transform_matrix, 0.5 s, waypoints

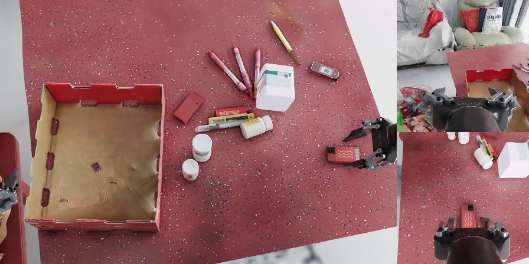R 381 -367 21, 12 49 -87, 97 -25 0, 58. L 419 314 236, 79 -24 -57, -28 -96 1, 101. Camera 108 16 1035, 35 -7 -93, -19 -98 0
right matrix: 0.213 0.969 0.123 0.381 0.839 -0.246 0.485 -0.367 0.501 0.000 -0.866 0.021; gripper: 0.058
left matrix: 0.548 -0.283 0.787 0.419 -0.153 -0.959 -0.238 0.314 0.822 0.010 -0.569 0.236; gripper: 0.101

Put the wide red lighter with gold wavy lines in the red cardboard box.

right matrix: 0.214 0.969 0.123 0.381 0.840 -0.247 0.482 -0.367 0.498 0.000 -0.867 0.015; gripper: 0.000
